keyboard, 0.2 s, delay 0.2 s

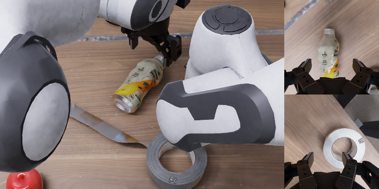R 116 757 393, 0 100 0, -66 0 -75, 59. L 19 759 584, 0 100 0, 82 0 -58, 85. Camera 886, 0 85 53, 100 0 0

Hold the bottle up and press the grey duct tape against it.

R> a3 f24 w4 x1 L> a5 f23 w1
